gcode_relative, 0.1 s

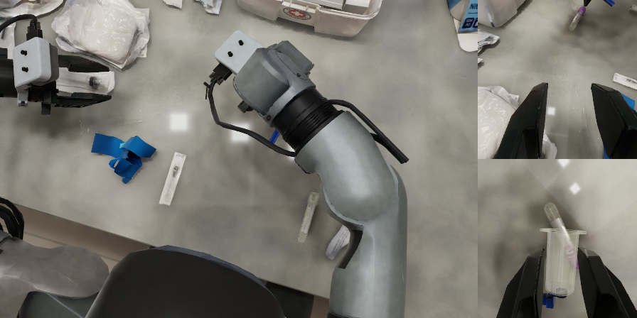R 297 19 61, 2 6 -100, 90 -45 -1, 24. L 236 246 111, 33 -81 -48, -92 -39 4, 35. Camera 155 4 714, 7 5 -100, 31 -95 -2

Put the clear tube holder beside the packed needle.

T1 G91 G1 X-12.4 Y3.1 Z0.1 A0.5 B2.0 C8.9 S0.0
T2 G91 G1 X0.0 Y0.0 Z0.0 A0.0 B0.0 C0.0 S35.2
